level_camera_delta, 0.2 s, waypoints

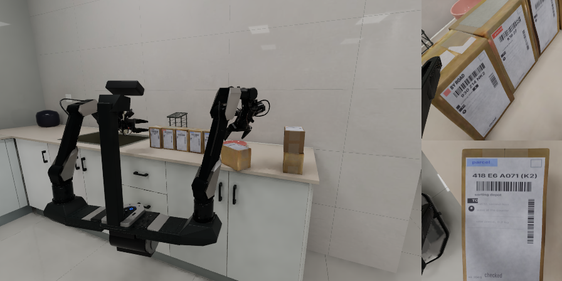R 121 224 1044, -33 82 47, 84 3 53, 106. L -410 202 1309, 95 8 31, 27 34 -90, 105. Camera 371, 0 22 97, 100 0 0

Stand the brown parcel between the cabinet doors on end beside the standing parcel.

R501497500502500498501 L500500500500500500501
